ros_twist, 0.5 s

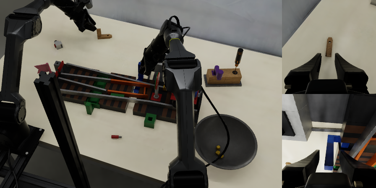R 422 15 67, -5 42 -91, -98 -20 -4, 41. L 555 309 71, 36 -52 -77, -82 -57 0, 29. Camera -360 -317 960, 57 25 -78, 40 -92 0

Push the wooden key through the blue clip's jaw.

right_twist: {linear: {x: 0.001, y: -0.001, z: -0.002}, angular: {x: 0.00, y: 0.01, z: -0.01}}
right_gripper: {position: 0.041}
left_twist: {linear: {x: 0.000, y: 0.000, z: 0.000}, angular: {x: 0.00, y: 0.00, z: 0.00}}
left_gripper: {position: 0.029}
